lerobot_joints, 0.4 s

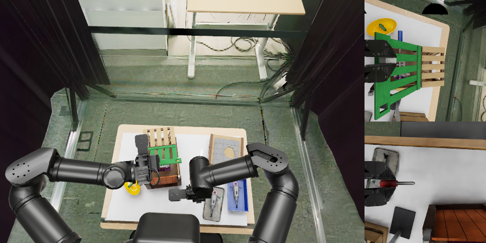R joints -94 -29 116 -126 -93 70 -19, 277 -111 123, 7 -6 -100, 99 10 7, 15. L joints -105 50 -112 -141 151 -15 81, 395 106 291, 39 5 -92, 15 -99 1, 12. Camera 65 -44 1292, 47 2 -88, 4 -100 0
{"right_j1.pos": -94.1, "right_j2.pos": -29.2, "right_j3.pos": 116.2, "right_j4.pos": -126.3, "right_j5.pos": -92.7, "right_j6.pos": 69.5, "right_j7.pos": -18.7, "right_grip.pos": 14, "left_j1.pos": -105.2, "left_j2.pos": 50.2, "left_j3.pos": -112.2, "left_j4.pos": -140.6, "left_j5.pos": 150.8, "left_j6.pos": -14.6, "left_j7.pos": 81.0, "left_grip.pos": 11}

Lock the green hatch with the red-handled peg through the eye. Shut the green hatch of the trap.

{"right_j1.pos": -99.8, "right_j2.pos": -38.9, "right_j3.pos": 117.5, "right_j4.pos": -135.6, "right_j5.pos": -85.3, "right_j6.pos": 66.1, "right_j7.pos": -12.7, "right_grip.pos": 8, "left_j1.pos": -102.5, "left_j2.pos": 45.6, "left_j3.pos": -125.2, "left_j4.pos": -147.3, "left_j5.pos": 136.3, "left_j6.pos": -29.5, "left_j7.pos": 81.5, "left_grip.pos": 4}
